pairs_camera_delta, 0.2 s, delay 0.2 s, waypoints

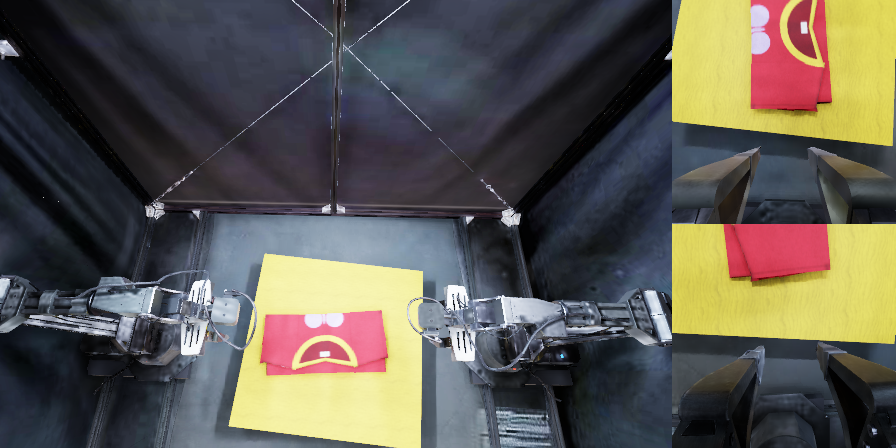R 217 238 868, -40 36 84, 2 -92 40, 40. L -249 231 868, 40 40 82, 0 90 -44, 40. Camera 1137, 2 -44 -90

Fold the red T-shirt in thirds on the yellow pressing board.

R: position x=+11 y=+3 z=-1 rotation rx=-2.7 ry=-2.0 rz=+0.9 grip=+1 | L: position x=+0 y=+0 z=+0 rotation rx=-0.2 ry=-0.3 rz=-0.2 grip=+1
